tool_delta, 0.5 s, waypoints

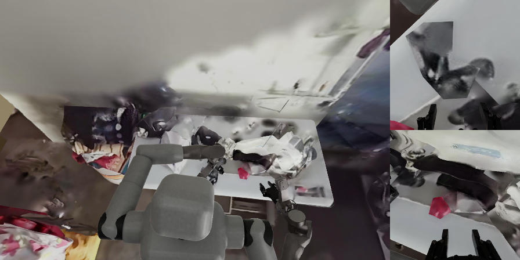R 387 1103 358, -21 57 80, 97 0 25, 38. L 142 1183 480, 7 99 14, -75 -4 66, 70. Camera 1227, 2 85 53, 100 -2 0

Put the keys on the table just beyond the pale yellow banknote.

R500500500500500500501 L496494504500501499501
